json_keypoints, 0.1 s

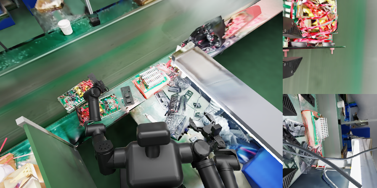R 265 -334 235, 93 27 -26, 27 -96 -4, 108. L 689 403 56, 51 35 -78, 57 -82 1, 44. Camera -132 48 1278, 49 -2 -87, -9 -100 -2
{"right": {"points": [153.9, -366.6, 266.2, 247.9, -272.7, 237.0, 282.3, -395.6, 232.1]}, "left": {"points": [627.3, 361.6, 149.9, 707.3, 377.4, 56.3, 670.8, 429.5, 55.5]}}

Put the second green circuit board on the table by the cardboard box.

{"left": {"points": [636.0, 371.6, 147.3, 714.0, 387.6, 51.9, 676.6, 439.7, 51.6]}}
